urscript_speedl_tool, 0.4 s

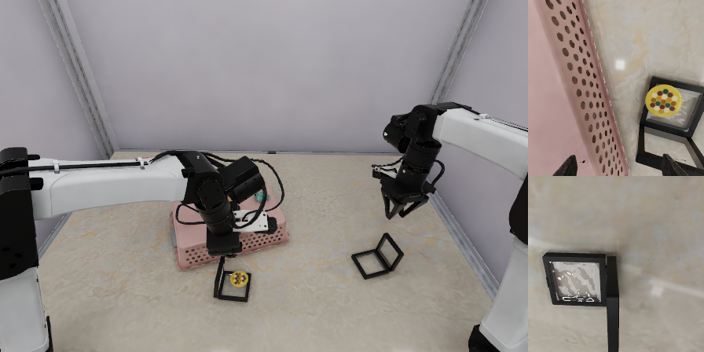R 325 506 480, -5 100 -9, 96 7 26, 34. L -65 537 415, 13 96 24, 10 23 -97, 62. Camera 650, 1 64 77, 100 -2 0

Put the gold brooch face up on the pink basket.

speedl(in_tool([-0.001, -0.001, 0.000, 0.01, 0.00, -0.02]), a=5) # right
rq_move(164) # right
speedl(in_tool([0.042, 0.031, 0.021, -0.23, -0.29, 0.29]), a=5) # left
rq_move(91) # left
